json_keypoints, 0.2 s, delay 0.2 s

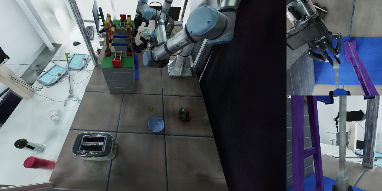R 549 -73 155, 82 54 -19, 55 -84 0, 20. L 519 -67 350, 28 1 -96, -7 100 -2, 20. Camera 384 1118 1019, 2 -57 -82, -100 -5 1
{"right": {"points": [450.2, -137.5, 178.4, 537.9, -56.4, 155.2, 559.6, -89.6, 155.1]}, "left": {"points": [485.5, -67.7, 464.8, 517.6, -46.8, 349.3, 520.6, -87.1, 349.9]}}

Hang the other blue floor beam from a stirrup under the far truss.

{"right": {"points": [451.1, -136.4, 214.0, 544.2, -63.6, 191.0, 555.1, -80.3, 191.0]}, "left": {"points": [485.5, -67.7, 464.9, 518.3, -56.9, 349.6, 519.8, -77.0, 349.9]}}
